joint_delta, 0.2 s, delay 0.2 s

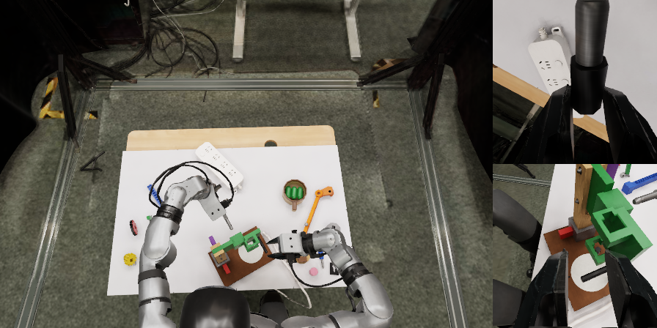R joints -27 -71 39 -3 40 -10 61, 214 -107 214, -3 85 -53, 100 6 4, 27. L joints -87 26 -70 64 30 -40 -54, 400 64 178, 25 -15 -96, -45 86 -25, 22. Camera 65 -42 1196, 38 0 -92, -3 -100 -1

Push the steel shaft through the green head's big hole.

R675481391576573356513501 L518521507441493537486478
